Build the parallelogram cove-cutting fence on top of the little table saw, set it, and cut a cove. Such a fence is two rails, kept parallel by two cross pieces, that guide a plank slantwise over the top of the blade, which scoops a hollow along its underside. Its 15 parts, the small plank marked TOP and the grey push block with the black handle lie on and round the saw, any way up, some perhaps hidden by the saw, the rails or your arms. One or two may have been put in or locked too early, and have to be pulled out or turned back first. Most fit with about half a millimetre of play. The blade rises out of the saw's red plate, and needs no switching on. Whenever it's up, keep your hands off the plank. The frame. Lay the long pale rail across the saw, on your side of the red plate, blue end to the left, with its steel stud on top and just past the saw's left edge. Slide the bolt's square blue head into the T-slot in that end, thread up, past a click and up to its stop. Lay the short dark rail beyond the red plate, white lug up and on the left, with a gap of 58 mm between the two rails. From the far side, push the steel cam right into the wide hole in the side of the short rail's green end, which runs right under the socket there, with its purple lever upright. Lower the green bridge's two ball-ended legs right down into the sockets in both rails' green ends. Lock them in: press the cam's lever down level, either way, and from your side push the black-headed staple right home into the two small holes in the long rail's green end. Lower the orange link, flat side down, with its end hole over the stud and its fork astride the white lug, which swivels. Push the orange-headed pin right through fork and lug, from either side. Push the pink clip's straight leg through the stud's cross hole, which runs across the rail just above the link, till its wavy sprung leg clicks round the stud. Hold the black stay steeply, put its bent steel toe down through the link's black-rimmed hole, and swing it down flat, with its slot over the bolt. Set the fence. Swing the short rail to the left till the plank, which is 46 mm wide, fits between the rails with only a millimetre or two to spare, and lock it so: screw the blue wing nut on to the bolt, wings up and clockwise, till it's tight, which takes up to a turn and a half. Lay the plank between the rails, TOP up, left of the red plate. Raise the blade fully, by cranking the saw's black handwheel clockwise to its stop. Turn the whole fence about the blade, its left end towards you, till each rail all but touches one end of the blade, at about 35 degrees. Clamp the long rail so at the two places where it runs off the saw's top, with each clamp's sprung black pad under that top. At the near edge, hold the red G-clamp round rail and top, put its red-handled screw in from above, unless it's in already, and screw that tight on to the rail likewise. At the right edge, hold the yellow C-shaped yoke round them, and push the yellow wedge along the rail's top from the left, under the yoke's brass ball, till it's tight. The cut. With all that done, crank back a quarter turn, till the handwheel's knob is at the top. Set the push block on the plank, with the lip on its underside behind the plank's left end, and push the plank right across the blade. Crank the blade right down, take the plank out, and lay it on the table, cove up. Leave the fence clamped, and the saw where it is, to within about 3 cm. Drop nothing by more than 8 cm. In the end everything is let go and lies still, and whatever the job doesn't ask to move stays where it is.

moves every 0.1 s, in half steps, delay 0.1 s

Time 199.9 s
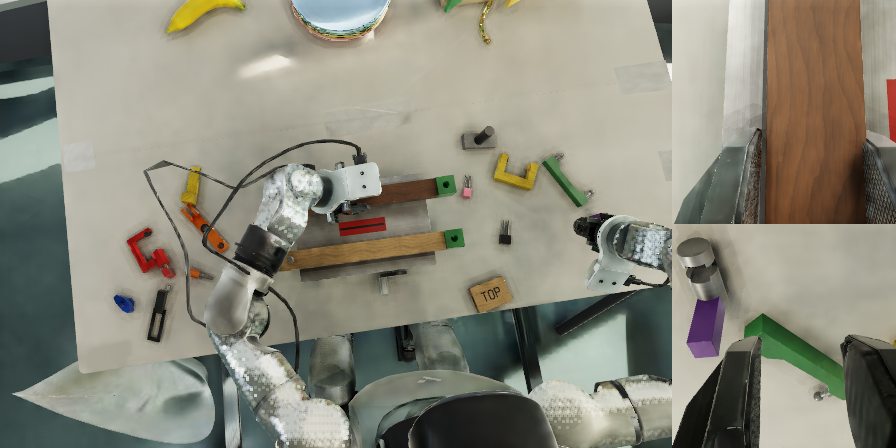C580 R610690287504595530401499515027e611626236 L517688296563577510515500401030e472648249

R540494502
R532496501
R530496499502504498500
R526498501
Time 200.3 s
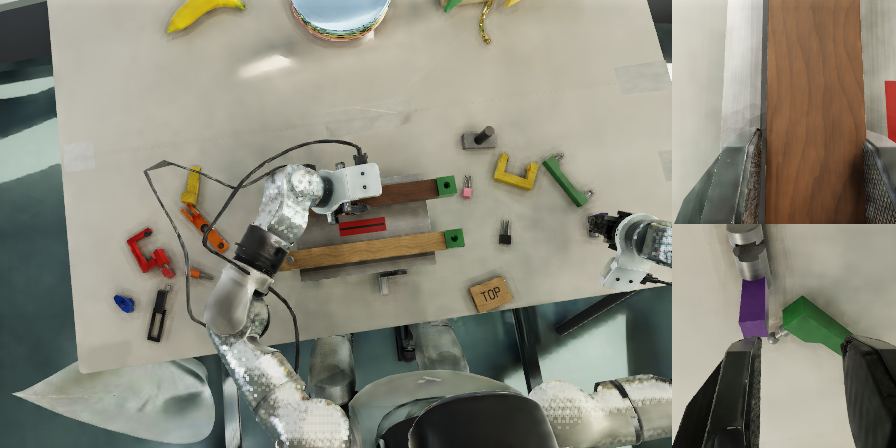C580 R616689288504595532401499516027e611626236 L517688296564577510515500401030e472648249

R522498500
R528498501
R524500501
R518500498
